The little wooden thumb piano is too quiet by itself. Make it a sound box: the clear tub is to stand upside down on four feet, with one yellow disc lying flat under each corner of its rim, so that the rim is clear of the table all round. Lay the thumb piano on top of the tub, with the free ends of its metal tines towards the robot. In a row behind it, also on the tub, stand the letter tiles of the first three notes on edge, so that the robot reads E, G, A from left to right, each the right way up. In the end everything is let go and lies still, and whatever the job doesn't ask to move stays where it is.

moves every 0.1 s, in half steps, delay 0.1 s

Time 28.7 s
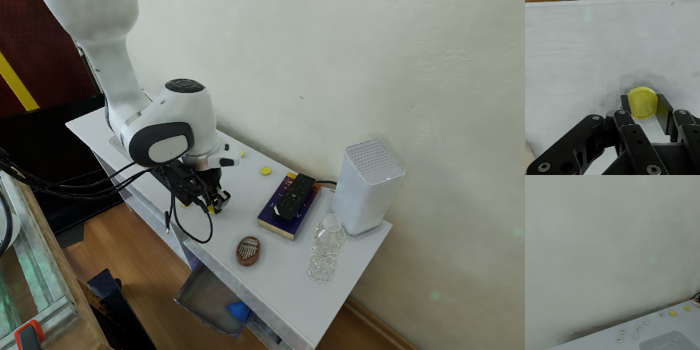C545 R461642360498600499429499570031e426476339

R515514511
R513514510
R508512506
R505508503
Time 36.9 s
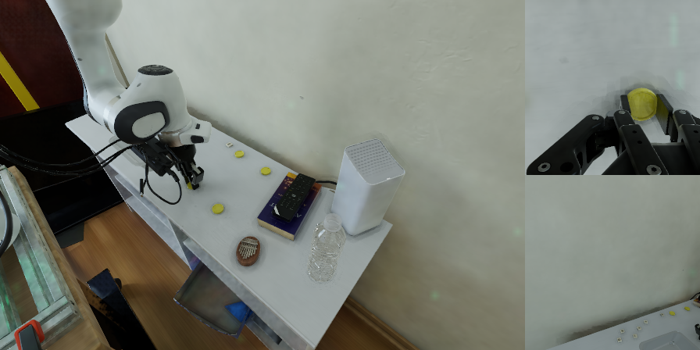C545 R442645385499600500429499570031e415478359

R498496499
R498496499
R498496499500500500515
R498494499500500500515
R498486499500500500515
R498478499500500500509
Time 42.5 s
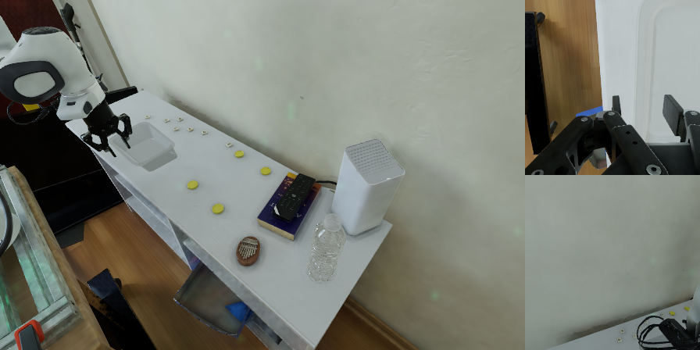C545 R384629410505600506570492571046e366464373

R507536508
R507532508
R506528507
R505522509
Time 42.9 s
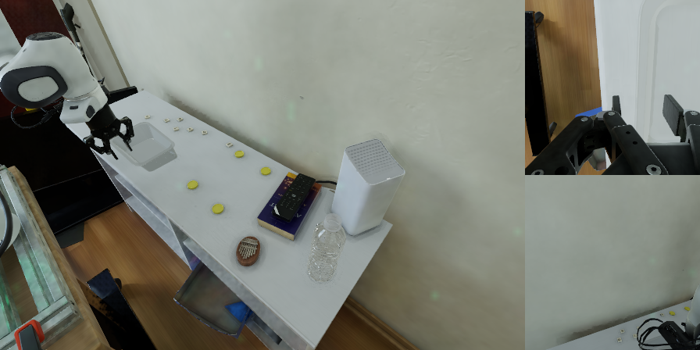C545 R384632410505600506570492571046e367467376

R503518508
R503516508
R504516506
R505516504
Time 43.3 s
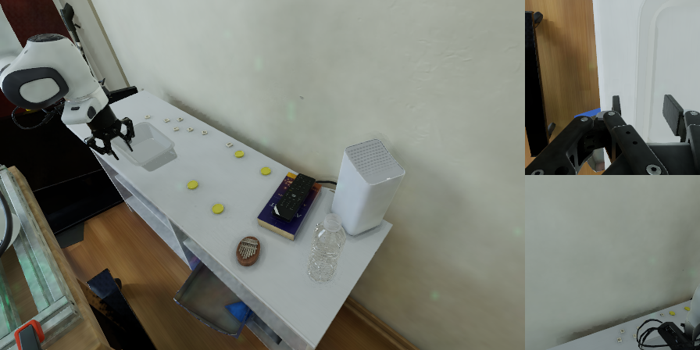C545 R384633410506600506570492571046e368468376

R504512502
R504508502
hold
hold
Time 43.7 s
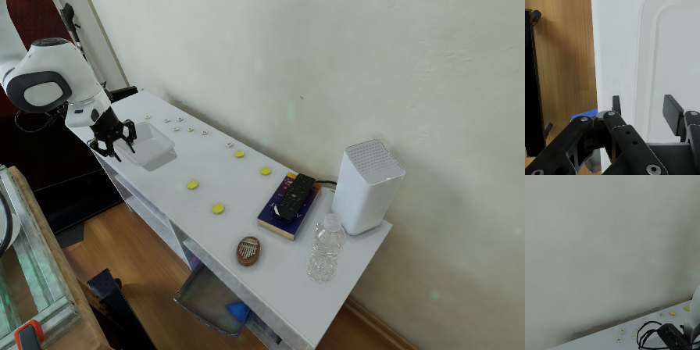C545 R385635411506600506569492572046e370470378

R497496501
R498496499
R499496497
R499496497
R499496497
R499496497
R499496497
R499496497
R499496497500500500460
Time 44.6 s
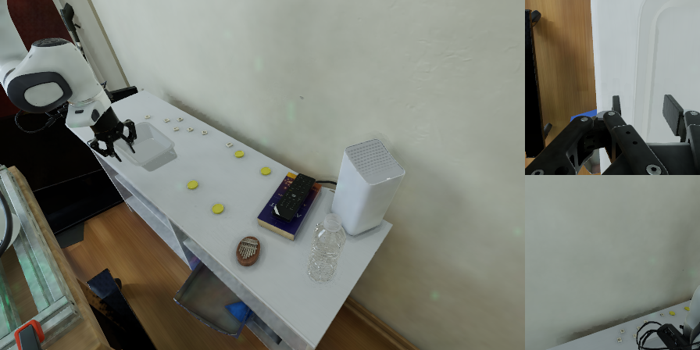C545 R385635411506600506568491572046e370470378

R499496497500500500460
R499496497500502500460
R499496497500502500467
R499496497500500500476
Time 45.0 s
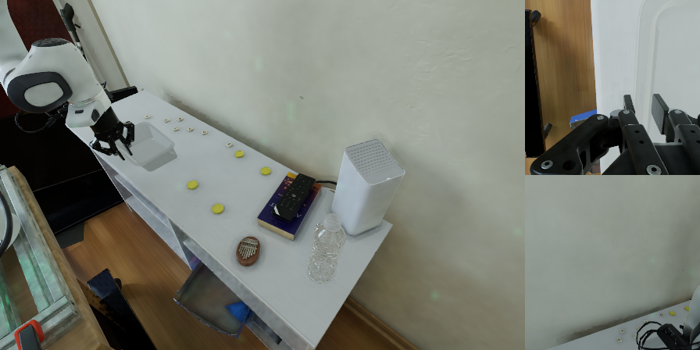C545 R385635411506600507568491572021e370470378

R499496497500500500483
R497500497500502500483
R497502497499502502484
R495504496
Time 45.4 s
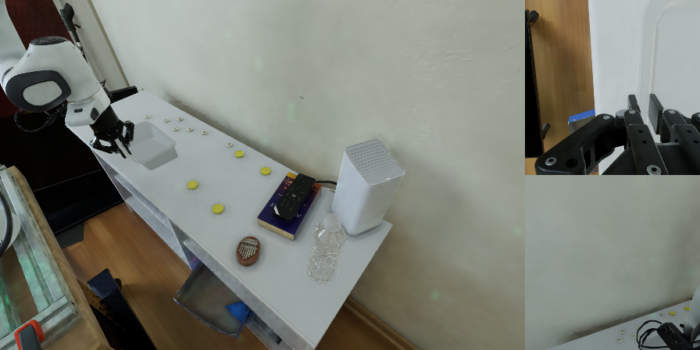C545 R385634411506600507568490572016e370469378

R495506496
R495506496
R495504496
R497504497
R497504497
R497504497
R495504496
R500492500
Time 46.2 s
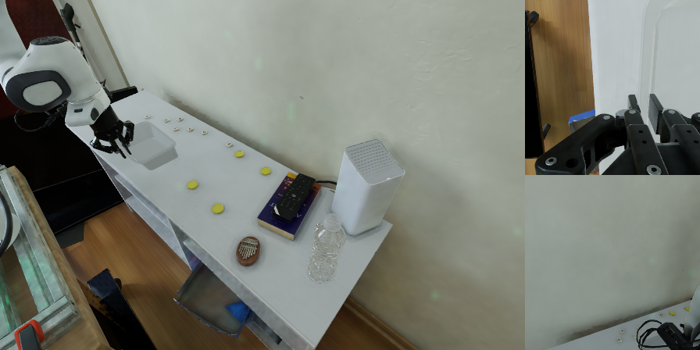C545 R385634411506600507569490572016e370469377

R503478503
R512446512
R520414518497498501490
R527396522494488508490
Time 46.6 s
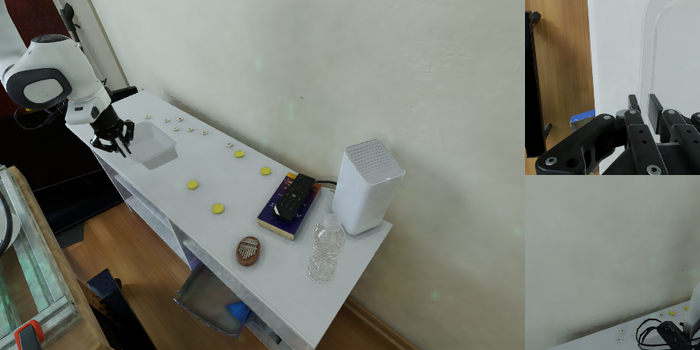C545 R386632412505600506569492572015e369467376

R531390519492478516486
R533400509483458532488
R543408502475442539490
R558412513472430542490
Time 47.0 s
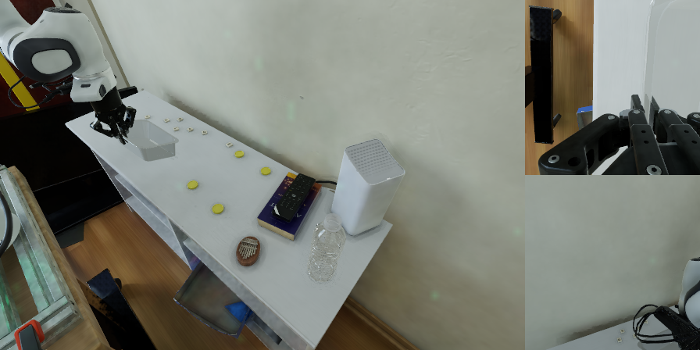C545 R389621412494600497561506579010e365458367

R566416528470424541490
R567424540467420533490
R567434546465418528490
R561446555461414517490
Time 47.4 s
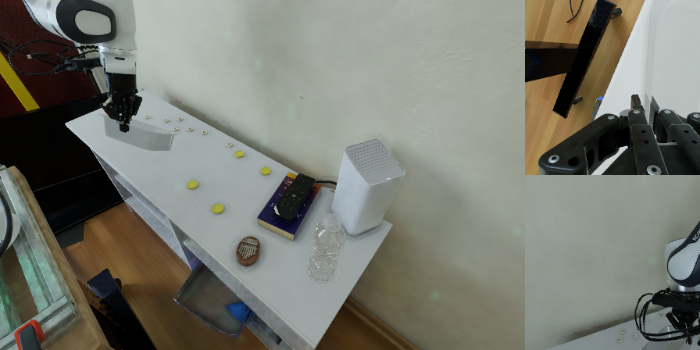C545 R394608411476594474525532591010e371456363

R556460559457412511490
R549468565455410501490
R542472570455410497490
R532488574456410486490
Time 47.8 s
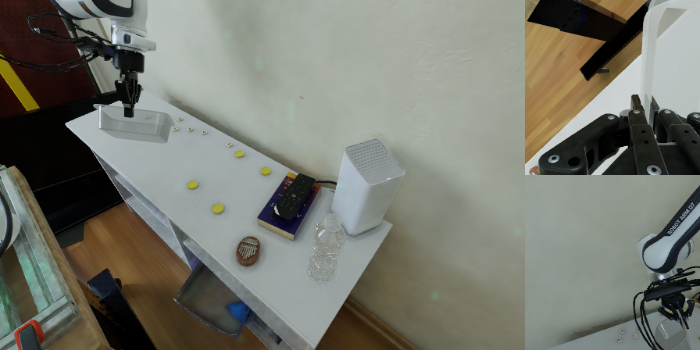C545 R400600414483584449490550586010e372461370

R524500577455410479490
R510516573456414466490
R502526572457416460490
R494530566462424454490
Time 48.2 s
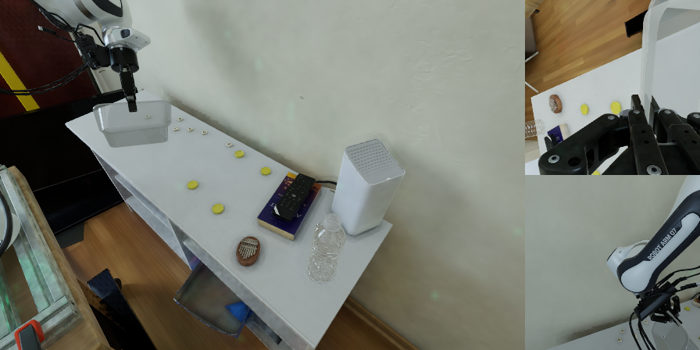C545 R401599419520567429461572557010e363474381

R487530560468430450490
R492528556478448457490
R496524551486462465490
R505516546495478478490
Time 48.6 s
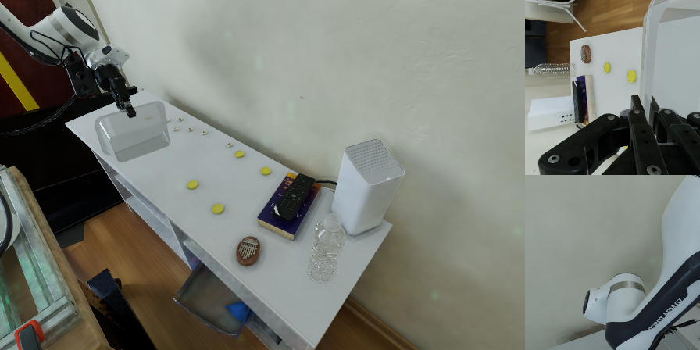C545 R397605422555547430463588530010e350486388

R515510544500486485490
R516498541502492490490
R515490540503494493490
R511488538504494495490
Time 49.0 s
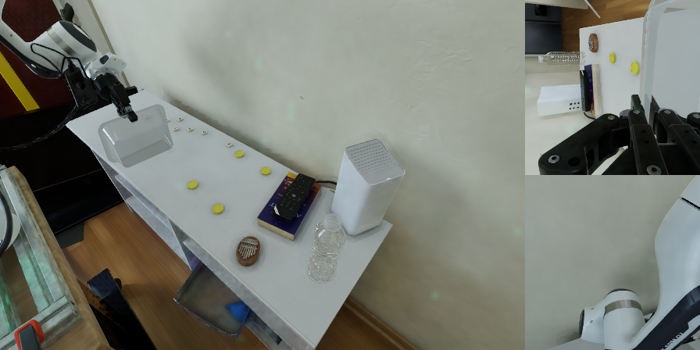C545 R398609423561541432467591526010e346492390

R507488536504494495490
R506490536504494495490
R506490534504494495490
R504492529502494496490
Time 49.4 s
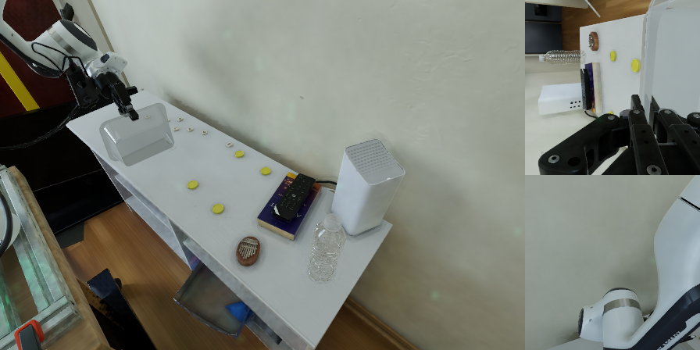C545 R398608425561541433468591527010e346493390

R502494519501494498490
R499498511
hold
hold
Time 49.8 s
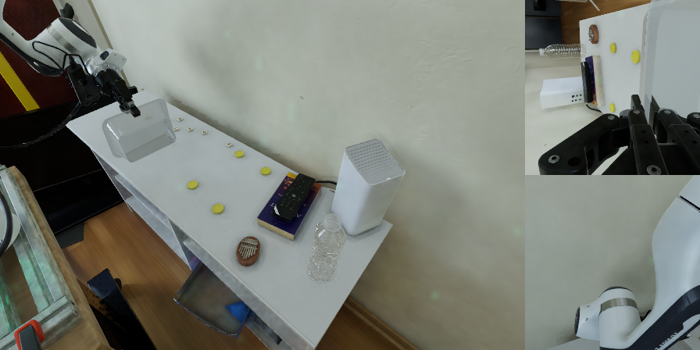C545 R398607428563541434469591528010e345493390

hold
hold
hold
hold
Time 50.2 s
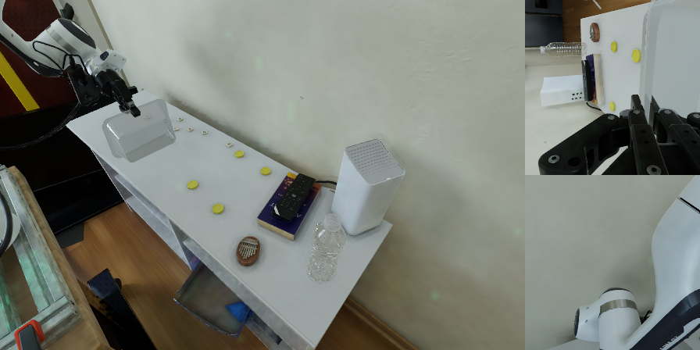C545 R399607428564541435469591526010e345494390

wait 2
R501506498501500498490
R502512496
R502512496
R501516498499500497490
R501520498
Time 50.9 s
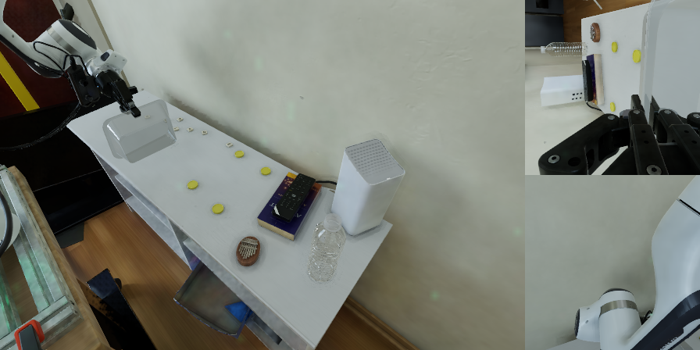C545 R399608428564540434469591526010e345494390

R500520500
R499518502
R498514504
R498512504
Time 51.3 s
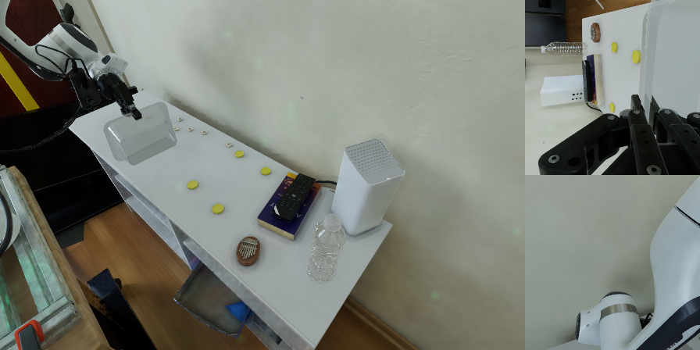C545 R399610427564539434469592525010e344496391

R498508504
R498508504
R499506502
R499506502
R497506501
R498506499
R498506499
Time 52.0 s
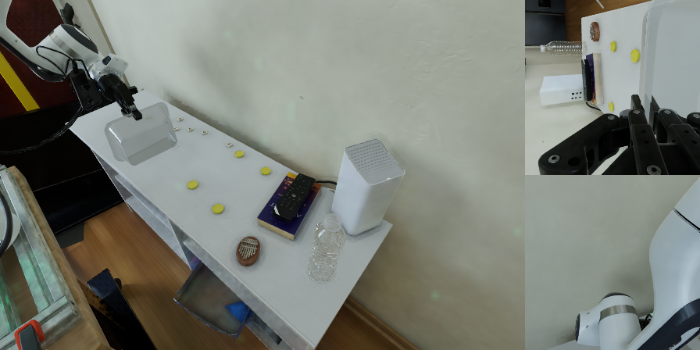C545 R399610428565539434469592525010e344496391

R498504499
hold
hold
hold
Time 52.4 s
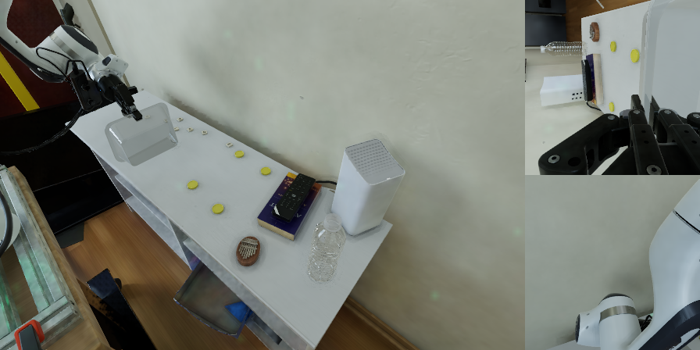C545 R399611427565539434470592525010e344497391

hold
hold
hold
hold
hold
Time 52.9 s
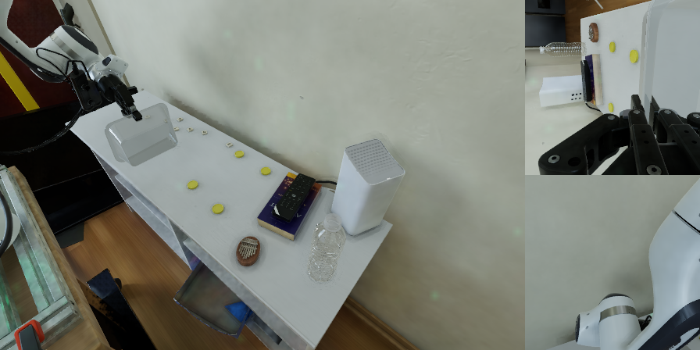C545 R399611427564539434470592525010e344497391

hold
hold
R499500502500500500540
R499500502500500500540
R500500500500500500540
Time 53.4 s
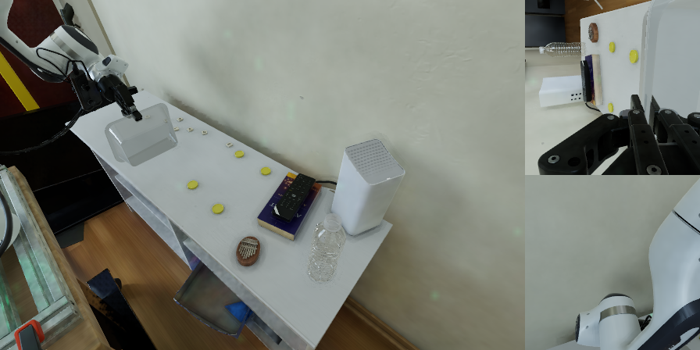C545 R399611428564539434470592526015e345497391

R500500500500500500540
R501498498503500503540
R501496498505502509540
R499490497510506522540
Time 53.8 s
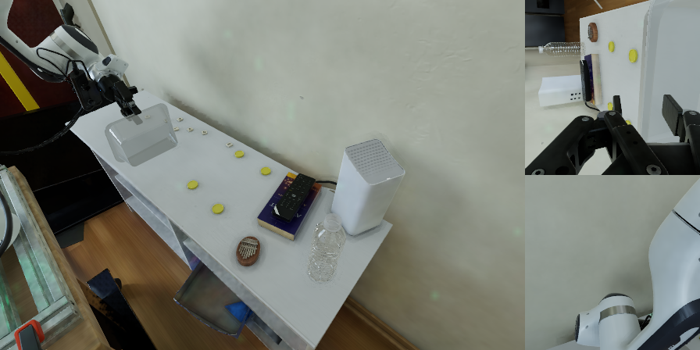C545 R399611428564540435469592526049e345496391

R498484495514510535535
R495476487521514549526
R493468481526516558518
R491464476529514562509
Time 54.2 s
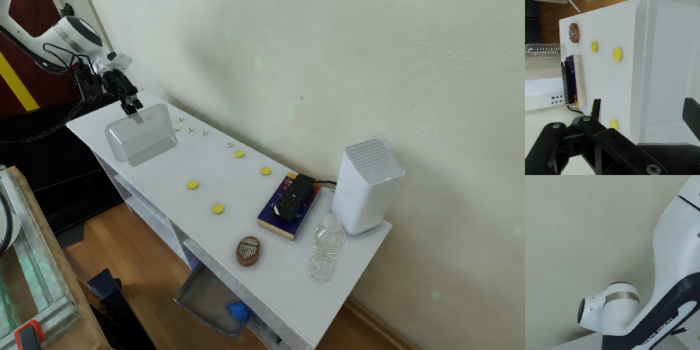C545 R400611430556553436459584535083e350490389

R487462470531514563500
R486466465533512562500
R484470464534510560500
R485472460537508559500
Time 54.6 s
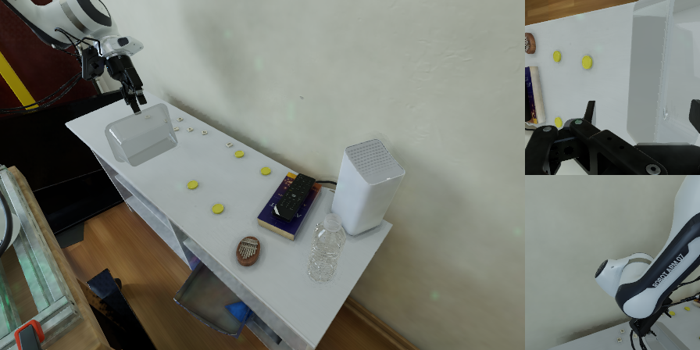C545 R402608431533576444441563551088e361475382

R485476460540506556500
R488480459544506553500
R491484458544506551500
R491492458546504548500
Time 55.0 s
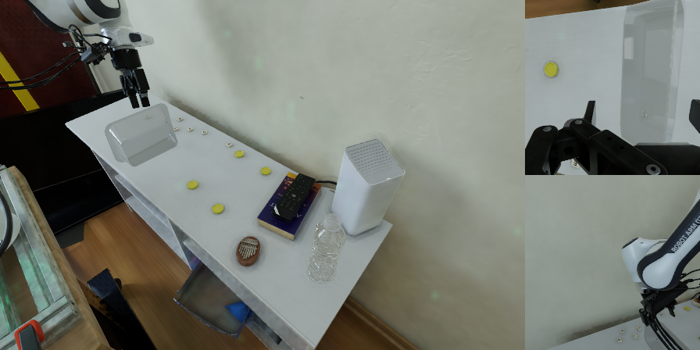C545 R403606430512590458431538562088e370464373

R491500463550504545500
R489506466552504540500
R490510469554504536500
R491510472554504531500
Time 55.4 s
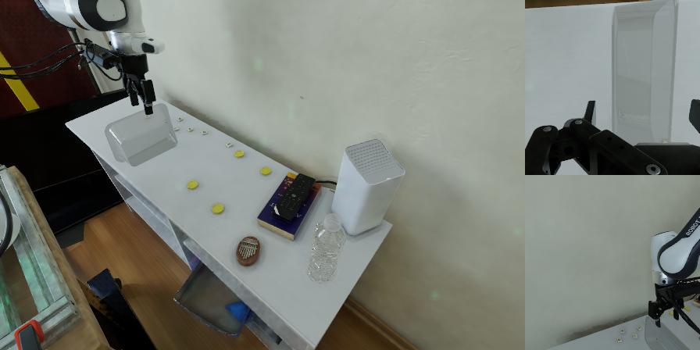C545 R403607428486598486429500571088e380457363

R492512474555504530500
R493510477553502524500
R497512479550502521500
R498508479540502514500
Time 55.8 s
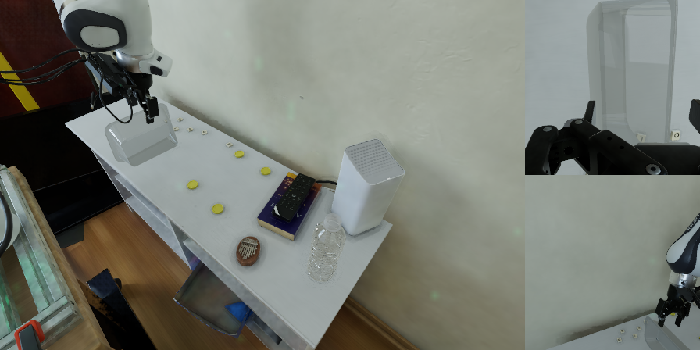C545 R402610427469594514435468569088e388456357

R499510484529500509500
R497510488516498503500
R493512490507498499500
R491512491
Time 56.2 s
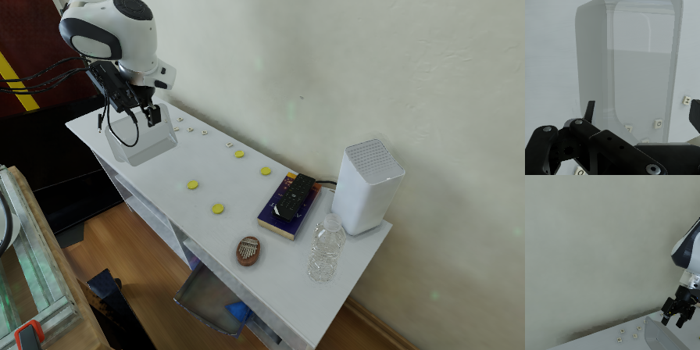C545 R403610426464589529438454564088e393456353

R491512491
R492512488
R496512485
R497510488
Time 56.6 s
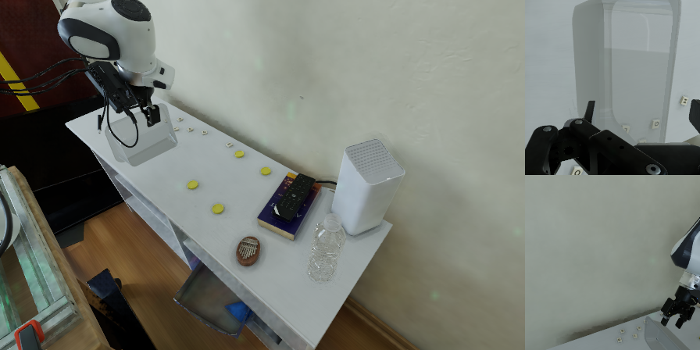C545 R402610426464589529437454563088e393456354

R497508492
R499504497
hold
hold
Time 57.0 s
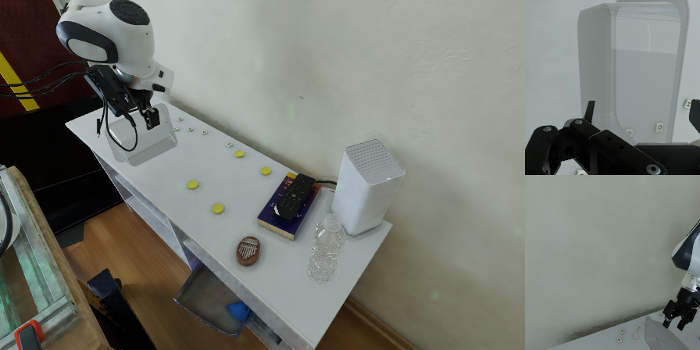C545 R402611425465589529437454563088e394457354

hold
R496506505
R492514507500502500500
R491520509
R490524511
R491524514
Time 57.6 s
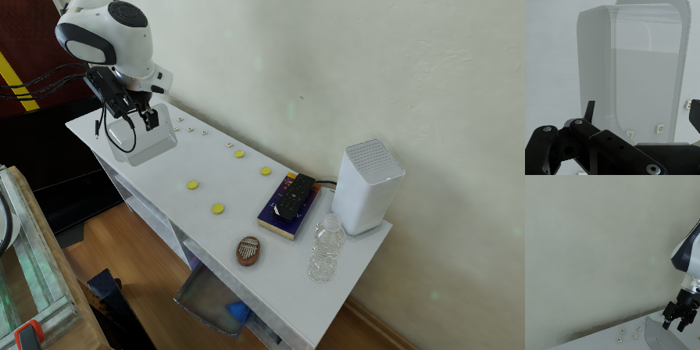C545 R401613424465589529437455564088e394457355

R494524517
R496522518
R498520519
R498518519
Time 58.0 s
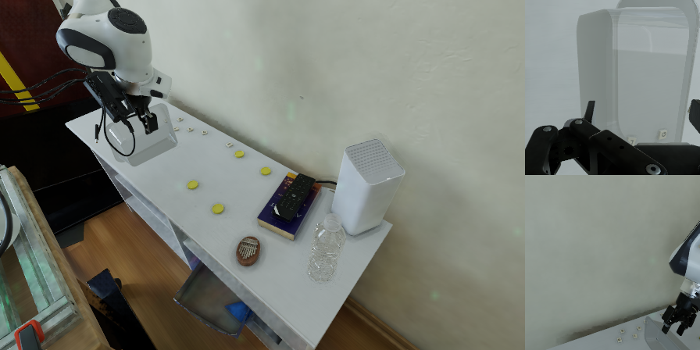C545 R399616425465589529437455564088e395459357

R499512517
R501508516
R501504516
R502502514
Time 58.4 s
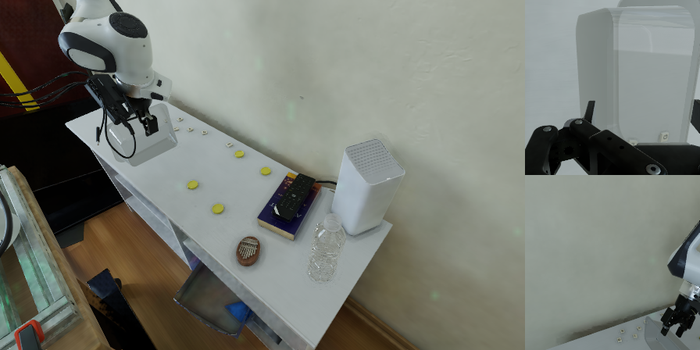C545 R399617425465589528437455564088e396461358

R502500514
R503500512
R501500512
R501502507
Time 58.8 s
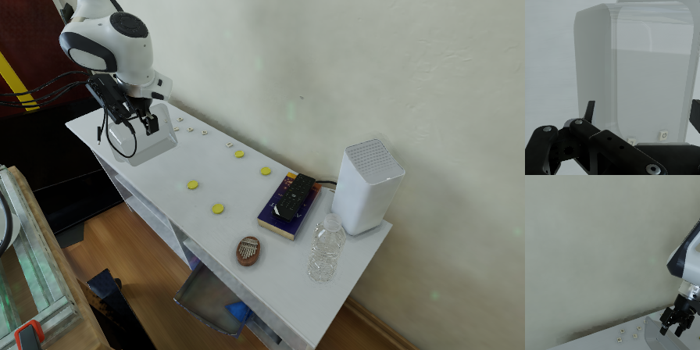C545 R399617426465589529437455564088e396461358

hold
hold
hold
hold
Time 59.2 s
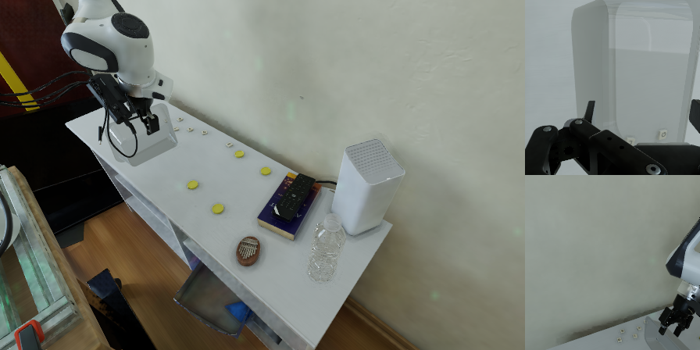C545 R399618427465589529438455564088e397461359

hold
hold
R500498500500500500460
R500498500500500500460
R500498500500500500460
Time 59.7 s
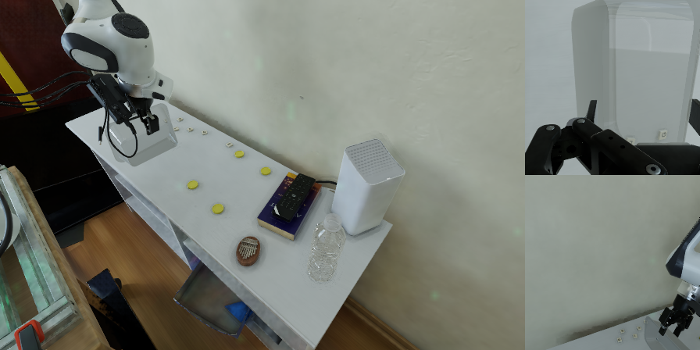C545 R399618427465589529438455564082e397461359

R501498498500500500460
R501488498500500500460
R501476498500500500460
R503456499496500498490
